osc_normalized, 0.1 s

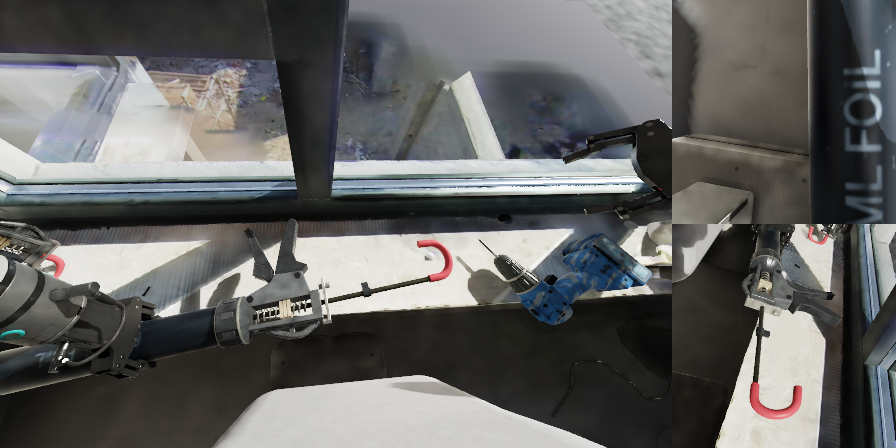R 266 -306 280, 5 65 -76, 96 17 21, 64. L 120 274 106, -23 -9 -97, 96 13 -23, 55. Camera 124 28 501, 39 -8 -92, -6 -100 6

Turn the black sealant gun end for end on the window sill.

[0.000, 0.000, 0.000, 0.000, 0.000, 0.000, -1.00, 0.020, -0.032, -0.001, 0.005, 0.001, -0.014, 0.56]
